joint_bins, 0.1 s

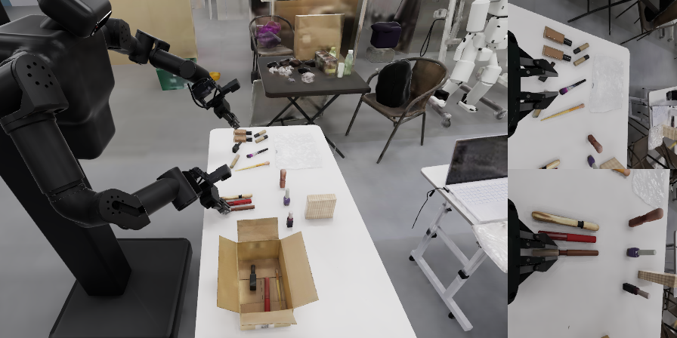R joints -27 -25 72 -89 -76 20 -54, 387 -27 19, 54 9 -84, 18 -98 0, 13. L joints 3 65 -17 -116 92 34 46, 417 342 170, 57 5 -82, 9 -100 0, 28. Camera 492 -793 860, 0 77 -64, 100 -1 0

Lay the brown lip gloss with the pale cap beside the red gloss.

128 128 128 128 129 127 128 63 128 128 128 128 128 128 128 68
